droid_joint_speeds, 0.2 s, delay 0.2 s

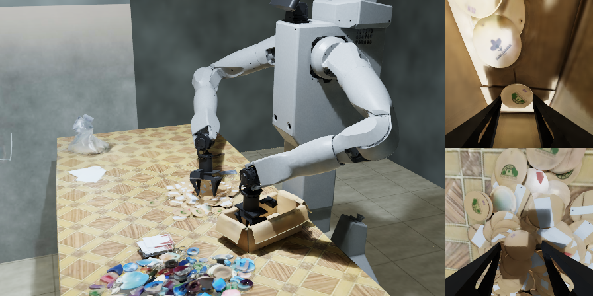R joints -61 -40 100 103 -99 -50 -31, 449 -31 39, 6 21 -98, 73 -68 -10, 69. L joints 43 68 -83 -110 -43 -23 59, 398 297 29, 0 -2 -100, -27 96 -2, 53. Camera 1023 1691 894, -33 -88 -34, -94 35 0

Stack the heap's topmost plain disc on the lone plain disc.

[0.00, 0.01, 0.00, 0.00, -0.01, 0.01, 0.01, 0.50, 0.00, 0.01, 0.00, -0.01, -0.02, 0.01, -0.03, 0.29]
